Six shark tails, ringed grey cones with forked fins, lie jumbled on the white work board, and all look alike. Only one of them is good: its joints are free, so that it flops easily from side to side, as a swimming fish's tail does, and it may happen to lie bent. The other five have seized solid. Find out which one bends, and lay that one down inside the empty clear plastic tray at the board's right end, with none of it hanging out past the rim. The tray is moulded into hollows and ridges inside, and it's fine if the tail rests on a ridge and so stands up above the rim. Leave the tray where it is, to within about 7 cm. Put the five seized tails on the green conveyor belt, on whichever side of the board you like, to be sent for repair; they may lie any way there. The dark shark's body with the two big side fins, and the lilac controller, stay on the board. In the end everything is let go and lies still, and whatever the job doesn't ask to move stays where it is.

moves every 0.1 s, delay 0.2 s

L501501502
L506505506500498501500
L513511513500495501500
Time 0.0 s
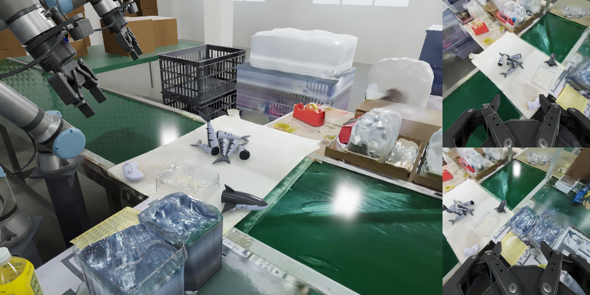C528 R435561412547588504508500400087 L427560542548588504508500400088

L520518519499492502500
L526524524499490502500
L533531527499488503500
L539538528500486502500
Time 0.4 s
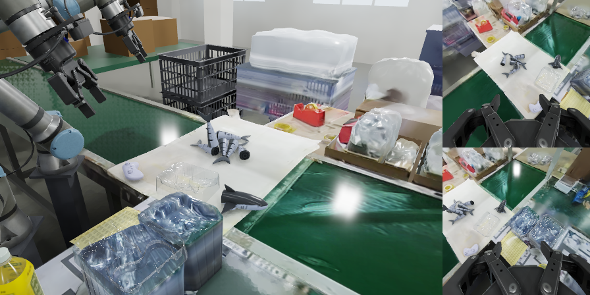C528 R435561412547588504508500400087 L433565548546589507516500401088

L543544526500484502500
L547549523501482501500
L549554518501481500500
L550559513502480498500
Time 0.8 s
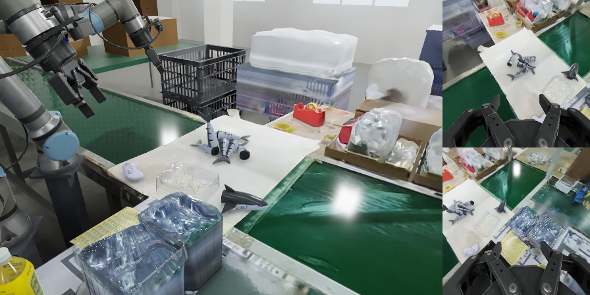C528 R435561412547588504508500400087 L448580558541590516535501406088

L548562507502480496500
L545564500502480495500
L541564493502480494500
L537564487502480493500
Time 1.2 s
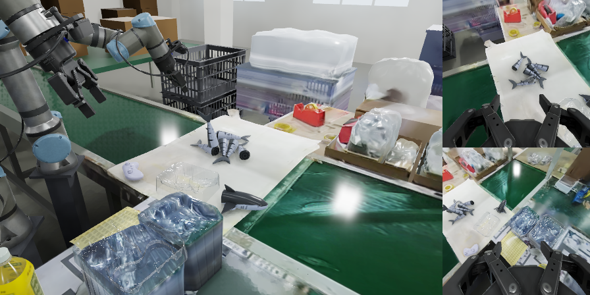C528 R435561412547588504508500400087 L468605561539587531560501420088

L531561483502481491500
L524558480502482490500
L518554478502483490500
L513549477501485490500
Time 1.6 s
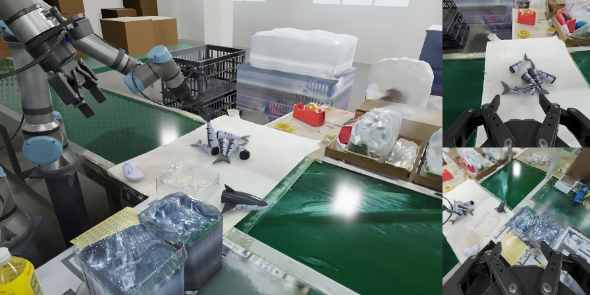C528 R435561412547588504508500400087 L478624556540582541576496435088

L508543478501487491500
L504536480501489491500
L502529483501491493500
L500521488500493494500
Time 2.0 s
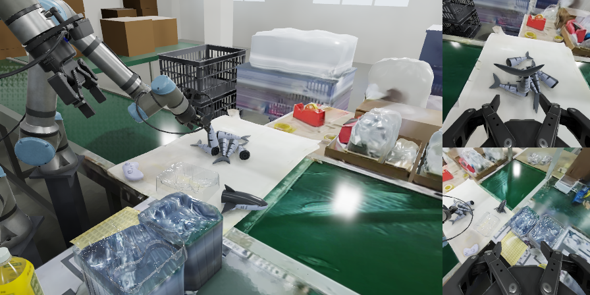C528 R435561412547588504508500400087 L482641548541576550585487449088

L500513492500496497500
L500506496
L500502498
hold
